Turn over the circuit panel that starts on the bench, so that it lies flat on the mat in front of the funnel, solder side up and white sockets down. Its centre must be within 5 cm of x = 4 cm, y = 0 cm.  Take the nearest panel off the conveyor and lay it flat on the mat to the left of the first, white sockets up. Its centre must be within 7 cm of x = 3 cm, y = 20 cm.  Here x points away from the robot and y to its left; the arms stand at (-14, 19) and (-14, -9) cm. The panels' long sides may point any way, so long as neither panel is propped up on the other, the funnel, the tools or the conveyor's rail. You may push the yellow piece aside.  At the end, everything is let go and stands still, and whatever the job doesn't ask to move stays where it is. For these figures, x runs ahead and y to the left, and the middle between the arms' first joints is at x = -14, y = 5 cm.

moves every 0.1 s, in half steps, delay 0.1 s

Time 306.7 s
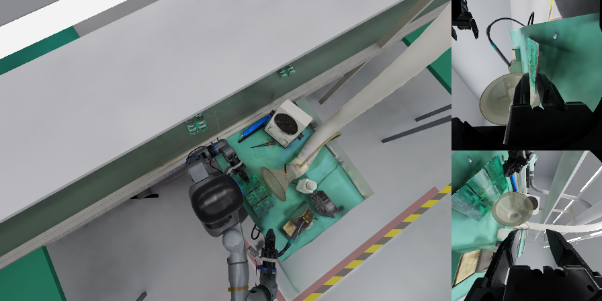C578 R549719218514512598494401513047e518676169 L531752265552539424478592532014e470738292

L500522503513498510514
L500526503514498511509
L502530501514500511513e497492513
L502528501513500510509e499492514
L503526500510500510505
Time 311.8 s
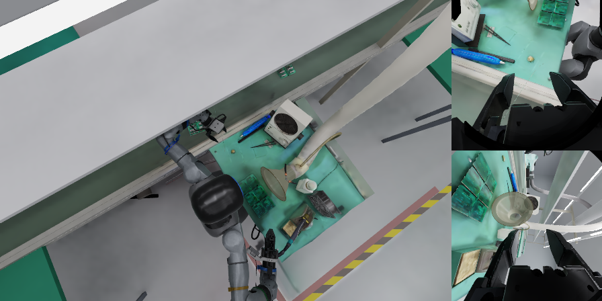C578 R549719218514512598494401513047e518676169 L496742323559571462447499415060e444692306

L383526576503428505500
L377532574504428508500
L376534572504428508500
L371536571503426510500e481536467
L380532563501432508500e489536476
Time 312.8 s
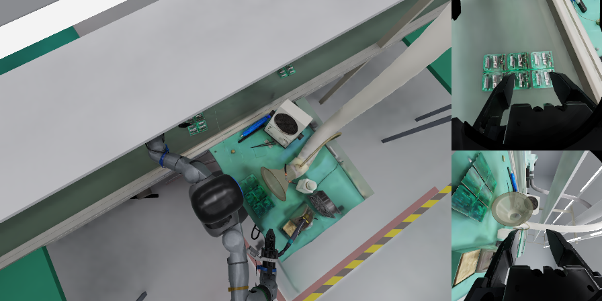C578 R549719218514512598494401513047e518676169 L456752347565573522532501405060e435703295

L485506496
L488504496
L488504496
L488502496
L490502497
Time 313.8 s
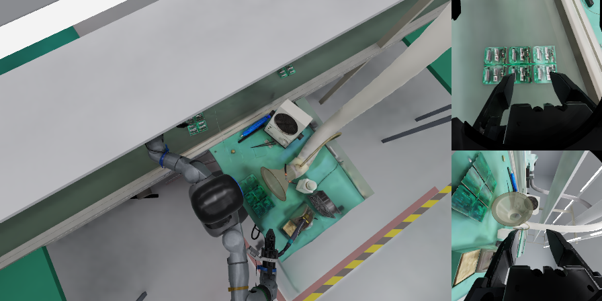C578 R549719218514512598494401513047e518676169 L454753347563575522533500406060e436704295

L509518502
L515538504
L515552504
L510558500499498502500
L502548497
L498540496
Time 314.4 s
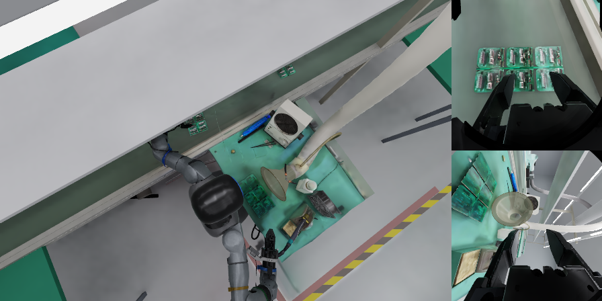C578 R549719218514512598494401513047e518676169 L458761348564573524534501406060e438709297

L495526496
L497520495
L497516495
L501514496
L500514497499500502493
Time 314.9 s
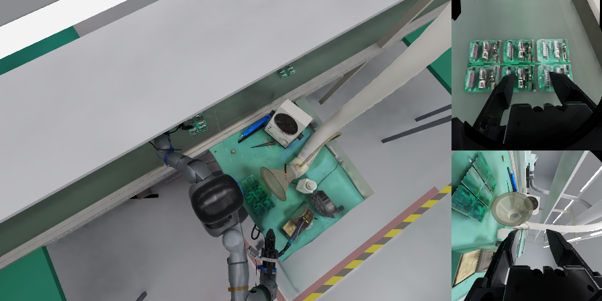C578 R549719218514512598494401513047e518676169 L458765349563573524535501406060e440712298

L499512494496502502493
L500510497
L500508497
L498506499500500503460
L500506497500500503460
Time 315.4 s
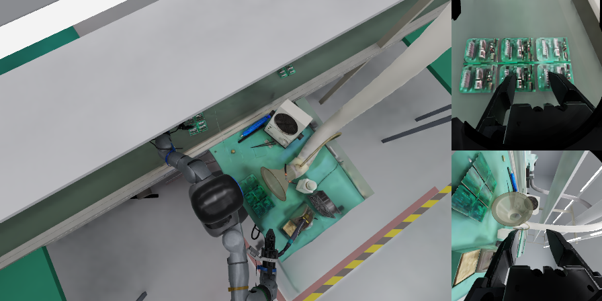C578 R549719218514512598494401513047e518676169 L458766348564573523534500406052e441714298

L498508499499498502460
L498508499499498502460
L498508499499498502460
L502484497
L501462496
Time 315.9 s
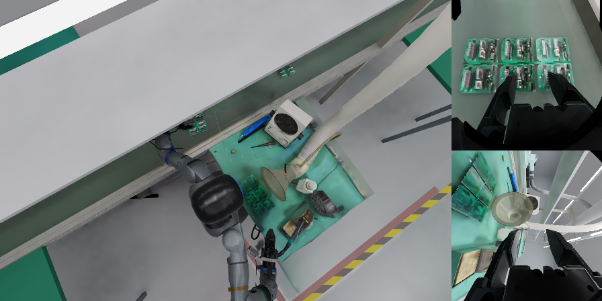C578 R549719218514512598494401513047e518676169 L458766348564574524534501406052e440711297

L509434489
L532412495502502494490
L538424497503504493490
L536442500505502491490
L523466503503500493490
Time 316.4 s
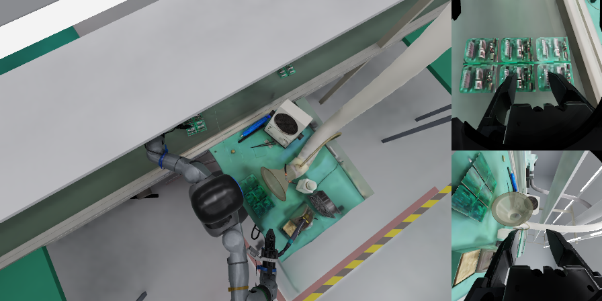C578 R549719218514512598494401513047e518676169 L458753345561576522534500406052e434701293

L513480503502500494490
L507490503
L505494504
L505494504
L505494504
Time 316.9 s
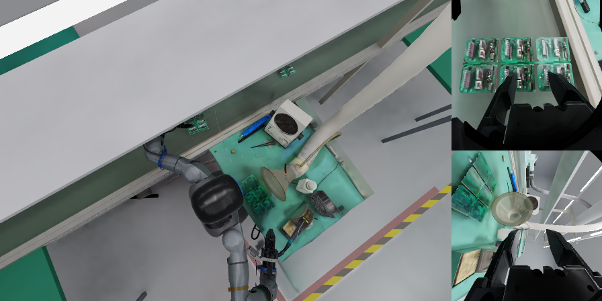C578 R549719218514512598494401513047e518676169 L460752345562575523534500406052e434699292

L503494502
L502496501
hold
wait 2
L525498484500516500490
L549494467500532500490
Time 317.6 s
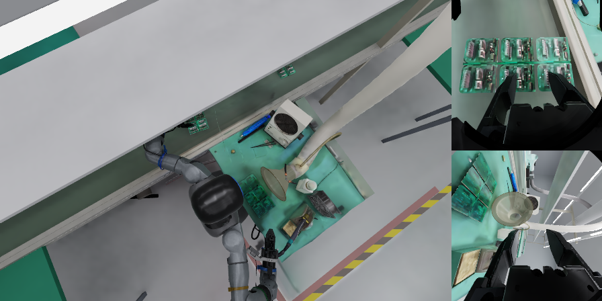C578 R549719218514512598494401513047e518676169 L461751345563574522533500406052e434699293

L567492454500542500490
L569492452502544501490
L570492454503544500490
L570492454503544500490
L569492455501544498490
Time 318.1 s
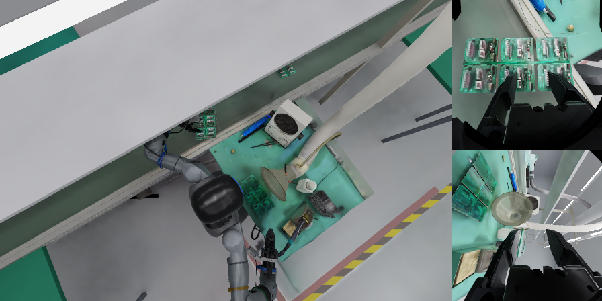C578 R549719218514512598494401513047e518676169 L476749335567574501501500400052e435696295

L567492454501544498490
L566494450501544498490
L564498446500544500490
L559500439500544500490e512510517
L552504434500542500490e512512514
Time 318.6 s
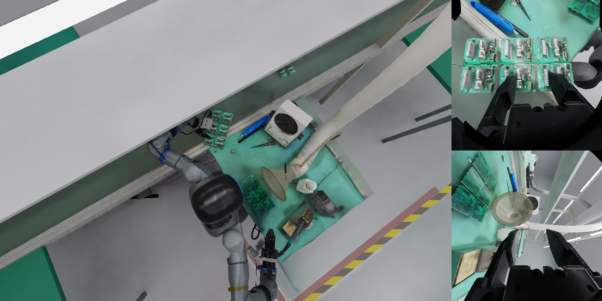C578 R549719218514512598494401513047e518676169 L491747325565573479468501405052e438695299

L545510428500542503490
L538514423500542503490
L526510449500528500490
L526510449500528500490
L532510441500534500490
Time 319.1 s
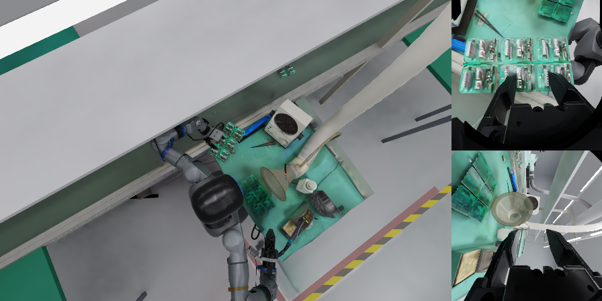C578 R549719218514512598494401513047e518676169 L498749312556574462444500417052e441695303

L524508450500528500490
L524510448500528500490
L530512440501532498490
L524508450500526500490e523506519
L517520450499522502490e528506520
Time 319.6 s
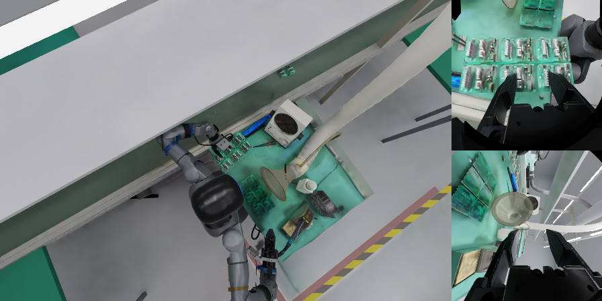C578 R549719218514512598494401513047e518676169 L506750300546573450426501433052e447695309

L518532445499524502490
L518550435499530504490
L510564436496524505490
L490570451494514511490
L478562473498508512490
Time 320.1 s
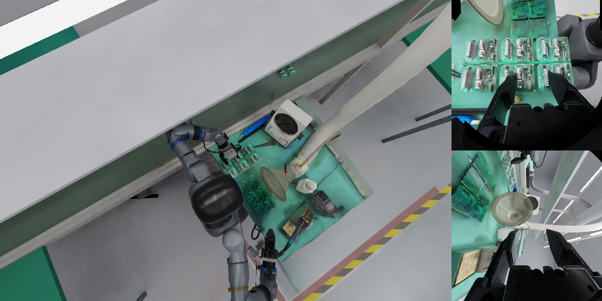C578 R549719218514512598494401513047e518676169 L512758289539572443416502445052e454701313

L485540493502506507490
L494526498
L500516497
L501514496
L502508497
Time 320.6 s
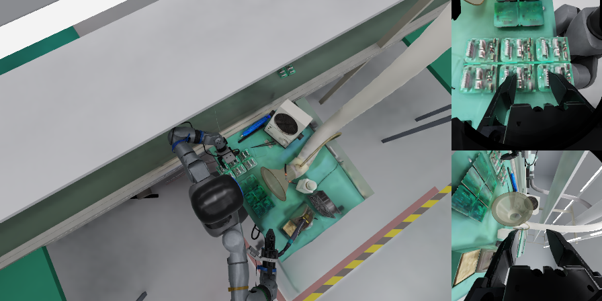C578 R549719218514512598494401513047e518676169 L510765289536573443416499446052e454708311

L501506496
L502502497501502498514
L504500495501502498509
L504500495501502498507
L501500496
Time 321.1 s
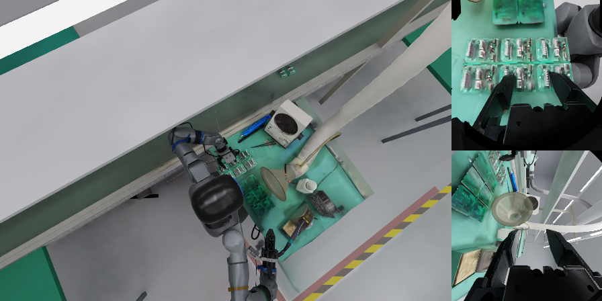C578 R549719218514512598494401513047e518676169 L510765289536573442416499446060e454708311

hold
hold
L499480502
L497462507
L497442523
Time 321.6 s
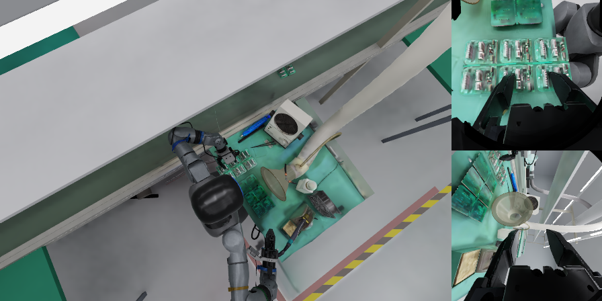C578 R549719218514512598494401513047e518676169 L509763289534575443415500448060e454705312

L503432535
L508428547
L511426557497498495500
L513442548498498493500
L517456534499498492500e497490498
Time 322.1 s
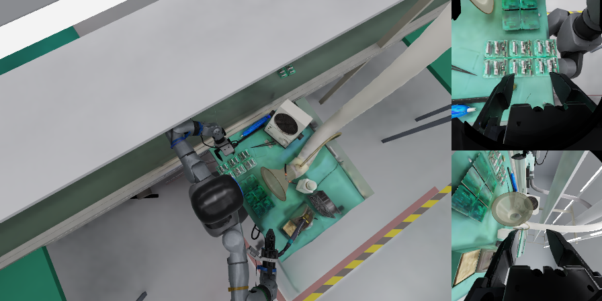C578 R549719218514512598494401513047e518676169 L506751298532575442415497448060e455692313

L518472519500498490500e490510497
L512486514
L503496510
L502498507
L502498507
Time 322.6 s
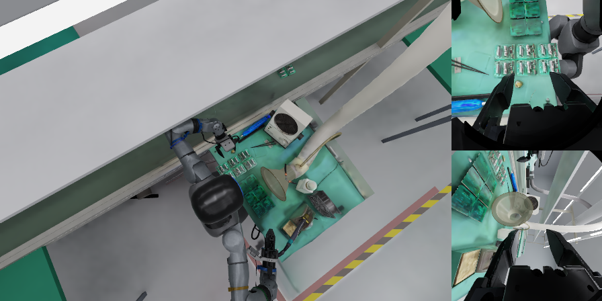C578 R549719218514512598494401513047e518676169 L508748300535573442415500448060e455691313

L504498508
L503498505
hold
hold
hold
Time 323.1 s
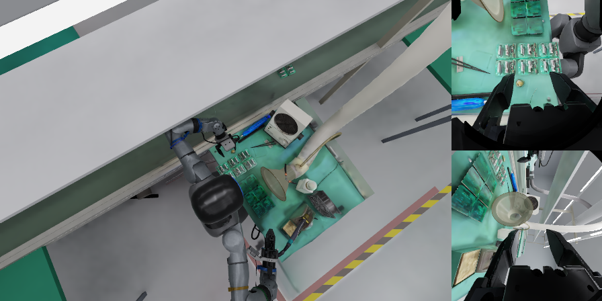C578 R549719218514512598494401513047e518676169 L509748300536574443415501448060e455691313

hold
hold
hold
hold
hold
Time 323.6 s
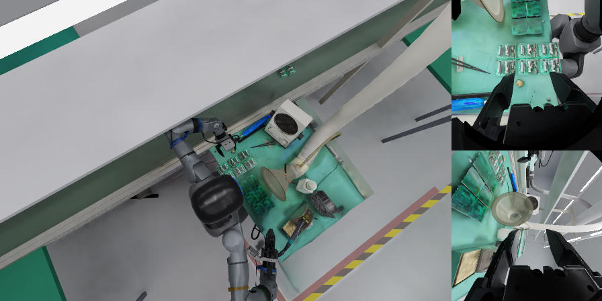C578 R549719218514512598494401513047e518676169 L509747300536574443415501447060e455691313

hold
hold
hold
hold
hold
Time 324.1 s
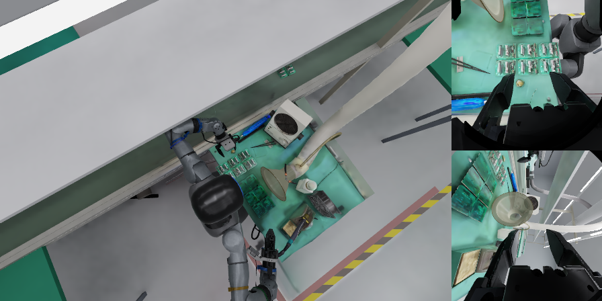C578 R549719218514512598494401513047e518676169 L509747300536574443415501447060e455691313

done
